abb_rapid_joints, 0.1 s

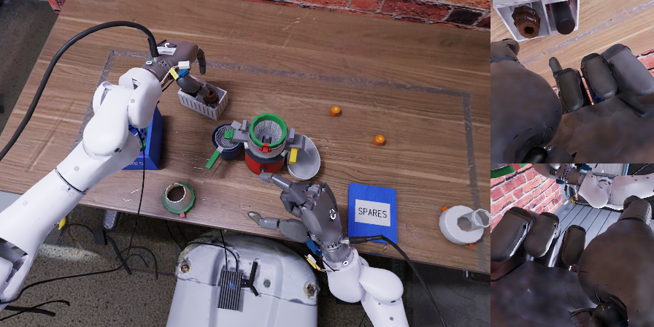R joints -65 -19 -13 -78 -70 64 -57, 359 0 206, 22 98 -4, -72 13 -68, 69, tips -60 -124 233, -59 -205 234, -20 -138 138, 3 -141 131, 16 -149 122. L joints 35 40 34 -105 46 31 -30, 640 183 125, 6 -16 -98, 93 36 0, 45, tips -74 144 214, -73 199 215, -36 150 119, -14 155 117, 2 161 108. Camera 187 0 810, 36 6 -93, 17 -99 0
T_ROB_R: MoveAbsJ [-65.3,-18.5,-12.9,-77.9,-69.8,64.5,-56.9], vmax, fine, tool0;
T_ROB_R: g_MoveTo 69.1;
T_ROB_R: Set_thumb [-59.6,-124.4,233.4];
T_ROB_R: Set_index [-59.0,-204.6,234.5];
T_ROB_R: Set_middle [-20.3,-137.9,137.8];
T_ROB_R: Set_ring [2.9,-141.1,131.1];
T_ROB_R: Set_little [16.3,-148.9,122.2];
T_ROB_L: MoveAbsJ [34.8,40.0,33.9,-105.4,45.9,31.3,-30.0], vmax, fine, tool0;
T_ROB_L: g_MoveTo 44.6;
T_ROB_L: Set_thumb [-73.7,144.4,213.6];
T_ROB_L: Set_index [-72.8,199.1,214.7];
T_ROB_L: Set_middle [-36.4,150.0,118.7];
T_ROB_L: Set_ring [-14.3,155.4,116.9];
T_ROB_L: Set_little [2.1,160.6,108.4];

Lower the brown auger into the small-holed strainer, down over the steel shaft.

T_ROB_R: g_MoveTo 72.8;
T_ROB_R: Set_thumb [-59.6,-124.5,233.4];
T_ROB_R: Set_index [-58.9,-204.4,234.5];
T_ROB_R: Set_ring [3.0,-141.0,131.2];
T_ROB_L: MoveAbsJ [34.9,38.9,34.6,-104.7,46.8,32.9,-29.5], vmax, fine, tool0;
T_ROB_L: g_MoveTo 43.6;
